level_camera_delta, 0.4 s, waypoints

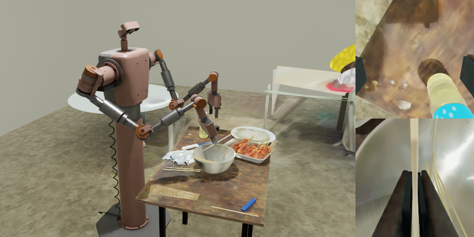R 209 743 1650, 40 91 13, 32 0 -95, 4. L 256 751 2144, 2 100 3, 36 3 -93, 78. Camera 890, 0 34 94, 100 0 0

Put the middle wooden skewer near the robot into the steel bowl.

R498566498503500489497 L500500500500500500500
